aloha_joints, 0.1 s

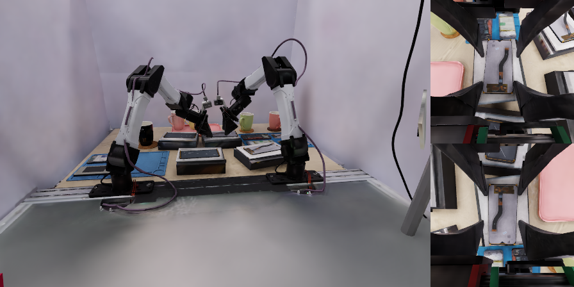R joints 14 115 88 -46 -43 -67, 391 -106 82, 2 71 -70, 100 -3 0, 85. L joints -27 124 86 -10 54 43, 398 -33 70, -2 -90 -44, -100 3 0, 75. Camera -662 72 419, 93 -11 -36, -12 -99 0
[-0.463, 2.157, 1.499, -0.182, 0.947, 0.747, 0.88, 0.251, 2.014, 1.543, -0.810, -0.753, -1.169, 0.99]

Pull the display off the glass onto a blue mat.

[-0.463, 2.157, 1.499, -0.182, 0.947, 0.747, 0.72, 0.247, 2.021, 1.530, -0.775, -0.737, -1.162, 1.00]
